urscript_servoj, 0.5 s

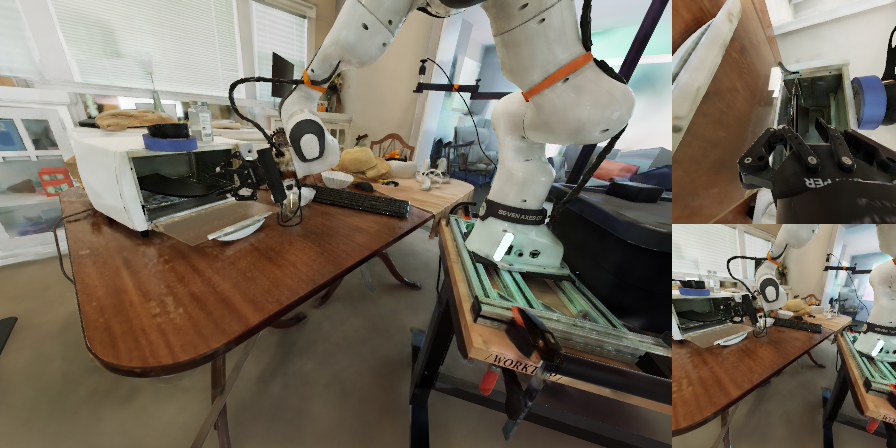R joints 25 37 -19 -111 149 132 -56, 745 155 107, 83 47 -30, 32 4 95, 48. Camera 263 657 310, 24 -87 -43, -95 -30 7
servoj([0.4348, 0.6520, -0.3353, -1.9430, 2.6068, 2.3104, -0.9802])
rq_move(116)

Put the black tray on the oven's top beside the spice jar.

servoj([0.4203, 0.6592, -0.3171, -1.9218, 2.5943, 2.3430, -0.9654])
